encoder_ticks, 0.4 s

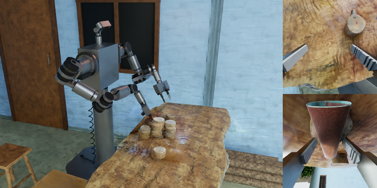R joints 141 -113 5 55 26 -69 55, 421 3 36, 41 22 -88, -47 88 0, 45. L joints -112 -86 146 -110 -1 96 -40, 475 237 117, 48 -16 -86, -31 -95 0, 78. Camera 946 -1678 880, -32 88 -34, 94 34 0
3652,763,2105,2677,2348,1266,2675,45,772,1064,3711,796,2036,3136,1590,78

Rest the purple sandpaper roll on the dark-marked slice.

3655,765,2107,2692,2348,1254,2678,60,772,1064,3711,796,2036,3136,1590,78
